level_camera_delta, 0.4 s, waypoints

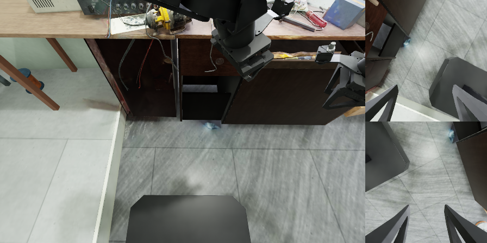R 360 318 246, -9 99 6, 46 -1 89, 49. L 136 270 306, 34 93 16, 43 0 -90, 79. Base. Camera 410, 0 87 49, 100 0 0

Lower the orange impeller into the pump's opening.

R500500500501500500499 L500500500500500500501 B520498502
